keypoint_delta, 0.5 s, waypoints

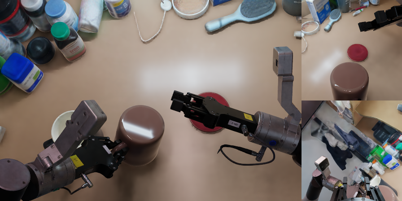R -51 662 233, -92 -29 28, -4 77 64, 36. L -183 757 176, 52 75 41, 63 -1 -78, 13. Camera 884, -15 93 33, 99 16 0

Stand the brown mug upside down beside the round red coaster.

R502505497500499499500505505 L506498504491501510508501490
